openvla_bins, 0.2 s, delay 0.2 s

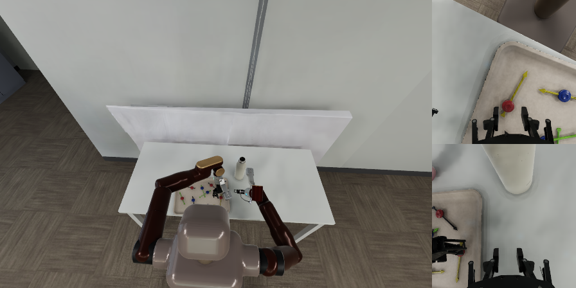R 164 312 1236, -21 19 96, 97 11 19, 29. L 31 343 1256, 8 79 61, -92 29 -25, 37. Camera 1232, 1 -63 -77

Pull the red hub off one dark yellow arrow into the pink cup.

128 128 128 128 128 128 108 129 130 132 136 134 139 139
